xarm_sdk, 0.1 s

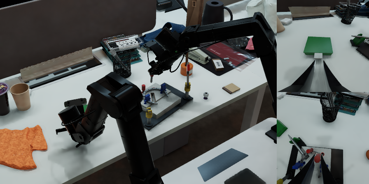R 454 -28 119, 54 23 -81, 29 -95 -8, 14. L 439 311 32, 79 -35 -50, -37 -93 6, 21. Camera -506 682 918, 67 -44 -60, -56 -83 0
right.set_servo_cartesian([454.0, -27.6, 118.8, -174.3, -35.9, 13.7])
right.set_gripper_position(132)
left.set_servo_cartesian([438.7, 310.8, 31.7, 173.1, -60.1, -16.1])
left.set_gripper_position(205)

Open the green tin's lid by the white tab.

right.set_servo_cartesian([446.3, -34.6, 97.2, -180.3, -34.5, 21.9])
right.set_gripper_position(0)
left.set_servo_cartesian([437.0, 315.8, 23.8, 179.7, -59.8, -22.3])
left.set_gripper_position(212)
